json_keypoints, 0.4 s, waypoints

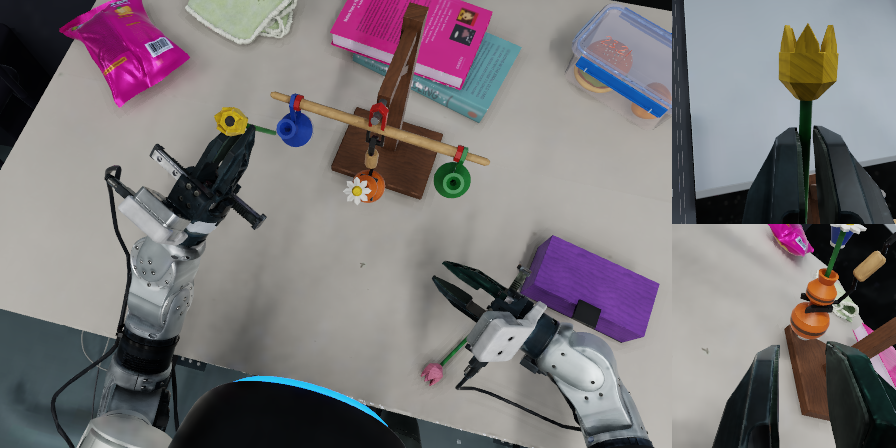R 272 -95 134, 40 91 -14, 74 -22 64, 18. L 300 133 314, 60 -43 68, -44 -88 -17, 5. Camera 88 -9 693, 36 9 -93, 25 -97 0
{"right": {"points": [224.3, -204.3, 150.8, 257.9, -91.3, 121.8, 285.6, -99.6, 145.8]}, "left": {"points": [228.1, 184.1, 233.1, 294.5, 121.7, 312.2, 305.4, 143.7, 316.5]}}

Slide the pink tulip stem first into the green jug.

{"right": {"points": [215.1, -254.2, 159.0, 233.3, -148.9, 101.1, 261.3, -146.1, 128.0]}, "left": {"points": [242.7, 184.8, 215.9, 302.9, 122.7, 299.9, 312.2, 142.5, 304.8]}}
